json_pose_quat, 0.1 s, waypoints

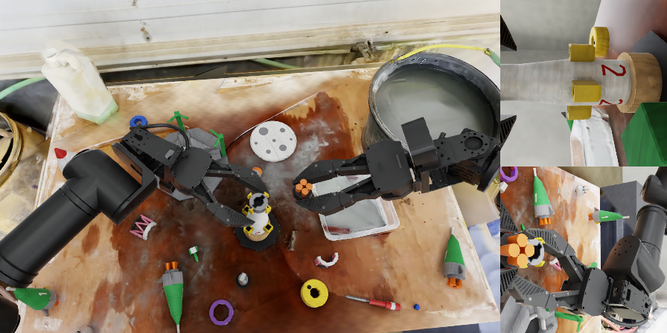R 356 -113 225, 0 87 -49, 100 0 0, 32. L 360 -34 154, -48 -84 -26, 87 -50 1, 60. Camera 155 -5 761, 44 -3 -90, -7 -100 0
{"right": {"position": [0.356, -0.113, 0.225], "rotation": [0.357, -0.610, -0.612, -0.356], "gripper": 0.032}, "left": {"position": [0.360, -0.034, 0.154], "rotation": [0.307, 0.687, 0.395, -0.527], "gripper": 0.060}}

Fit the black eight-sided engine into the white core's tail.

{"right": {"rotation": [0.357, -0.610, -0.613, -0.353], "gripper": 0.000}, "left": {"position": [0.356, -0.039, 0.147], "rotation": [0.303, 0.690, 0.396, -0.524]}}
